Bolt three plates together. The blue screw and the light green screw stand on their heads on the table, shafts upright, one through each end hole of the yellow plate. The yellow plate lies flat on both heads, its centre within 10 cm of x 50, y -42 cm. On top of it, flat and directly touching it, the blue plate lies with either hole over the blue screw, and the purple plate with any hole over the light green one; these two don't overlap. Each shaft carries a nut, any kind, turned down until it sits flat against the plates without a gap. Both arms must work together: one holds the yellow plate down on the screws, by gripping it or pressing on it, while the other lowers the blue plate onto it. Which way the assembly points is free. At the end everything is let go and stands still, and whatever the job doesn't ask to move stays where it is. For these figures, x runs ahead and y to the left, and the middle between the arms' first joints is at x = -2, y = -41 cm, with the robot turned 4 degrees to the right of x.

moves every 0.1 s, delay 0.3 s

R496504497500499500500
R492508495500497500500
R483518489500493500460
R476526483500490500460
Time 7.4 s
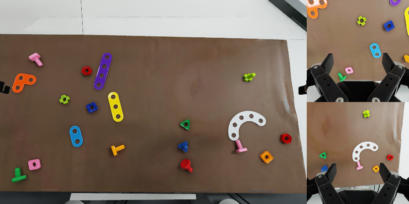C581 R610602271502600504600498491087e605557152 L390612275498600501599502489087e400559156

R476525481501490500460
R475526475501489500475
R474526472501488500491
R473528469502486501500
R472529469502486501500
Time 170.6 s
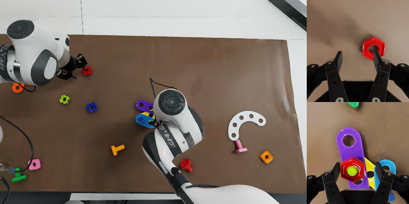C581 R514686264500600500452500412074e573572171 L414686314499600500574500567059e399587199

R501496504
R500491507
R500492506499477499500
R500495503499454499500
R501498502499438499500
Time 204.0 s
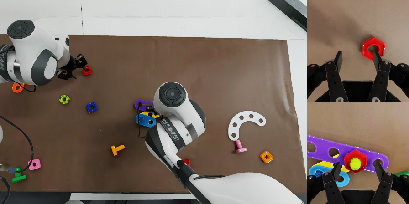C581 R514685266499600498598502519074e578573177 L414686314499600500574500567059e399587199

R500504504502427499500
R499505503502427499500
R499505503502427499500
R499505503503427499500
R499505503503428500500
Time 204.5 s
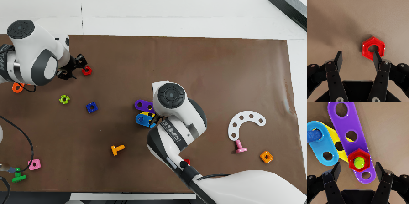C581 R514685267499600498529503596074e582573179 L414686314499600500574500567059e399587199

R499505502502428500500
R499505502502427500500
R499505502503427500500
R499506501503427500500
R499506501503427500500
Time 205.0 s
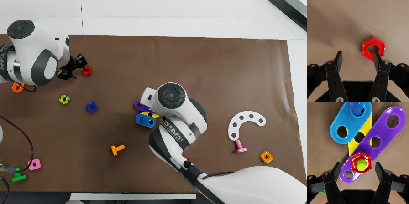C581 R514685267499600497446502584074e585574182 L414686314499600500574500567059e399587199

R498505501503439500500
R498505501502452500500
R498505501502471499500
R498505500502484499500
R499505500502493499500
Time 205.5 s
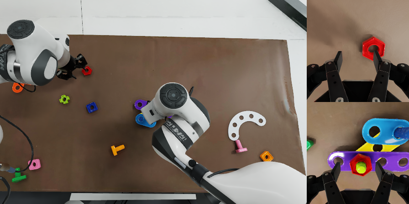C581 R514685267499600498401500512074e588574184 L414686314499600500574500567059e399587199

R499504500502496499500
R500504501502498499500
R500504501502498499500
R499504500
R499503500
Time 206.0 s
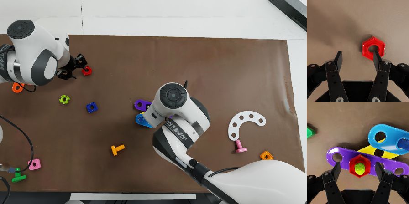C581 R514685267500600498400500500074e589574184 L414686314499600500574500567059e399587199

R499502501
hold
hold
hold
hold
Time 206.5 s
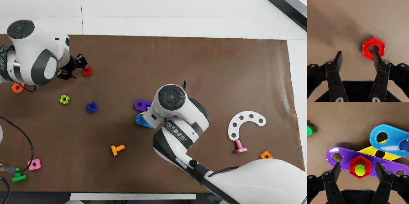C581 R514686267500600499400500497074e589575185 L414686314499600500574500567059e399587199

hold
R500499500500501500460
R500499500500502500460
R500499500500502500460
R500499500500501500460
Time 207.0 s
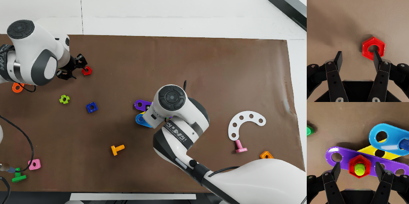C581 R514686268500600499400500499074e589575185 L414686314499600500574500567059e399587199

R500500500500501499460
R500500500500500499460
R500501500500508499460
R500502499500516500490
R500502500500537499490
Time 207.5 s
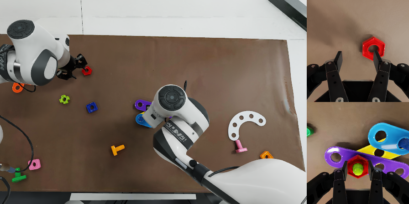C581 R514686268500600500400500500044e589575185 L414686314499600500574500567059e399587199

R501502500500555499490
R501502500500568500490
R502502499500573500490
R502502499499576501490
R503502498499577502490
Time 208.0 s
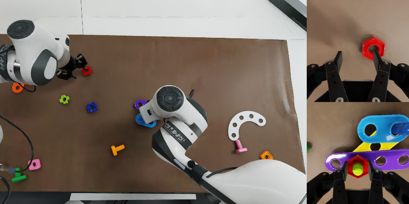C581 R513686268501600501413500549044e588575184 L414686314499600500574500567059e399587199

R503502498498577502490
R503502498498577502490
R503502497498577502490
R503502497498577502490
R503502496498577502490
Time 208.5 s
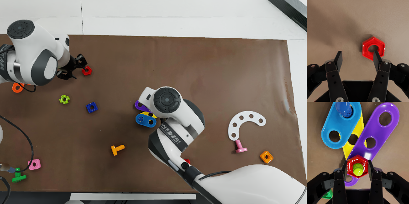C581 R513686268501600502506498600044e583574181 L414686314499600500574500567059e399587199

R503502496498577502490
R502502495497577502490
R502502495497577502490
R501502495497577502490
R501502494497577502490
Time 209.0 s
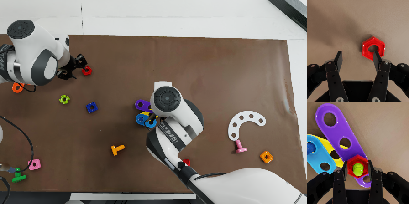C581 R514687269501600503589498546044e579574179 L414686314499600500574500567059e399587199

R500502494497576502490
R499502494497576502490
R498502494498577502490
R497502494498577503490
R496502494498577503490
